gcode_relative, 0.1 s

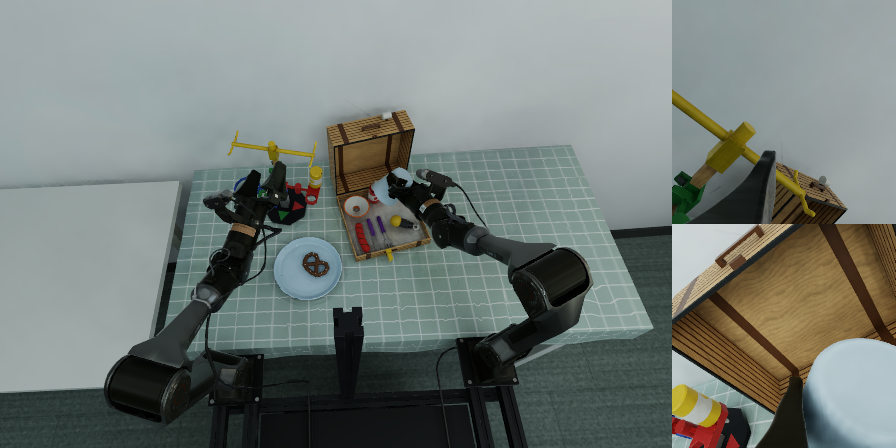R 410 -135 185, 91 28 -32, 4 -82 -58, 61. L 347 176 337, 93 -33 17, -36 -66 66, 92. Camera -155 49 981, 50 -1 -87, -7 -100 -2

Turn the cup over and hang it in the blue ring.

T1 G91 G1 X-3.9 Y9.1 Z9.0 A4.0 B0.5 C0.2 S20.4
T2 G91 G1 X0.0 Y0.0 Z0.0 A0.2 B0.1 C0.3 S92.8
